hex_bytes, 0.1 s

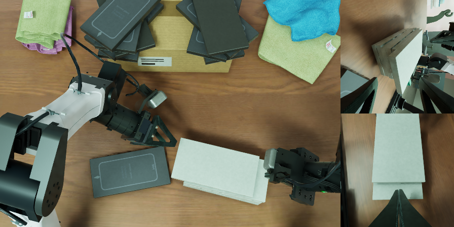R 217 778 143, -61 78 16, 25 -1 97, 0. L -12 801 227, 83 47 -29, 41 -88 -25, 59. Camera 904, 0 94 35, 100 0 0

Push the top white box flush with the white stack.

8088027F77F57F8808FFF7E180B80A86B784963593
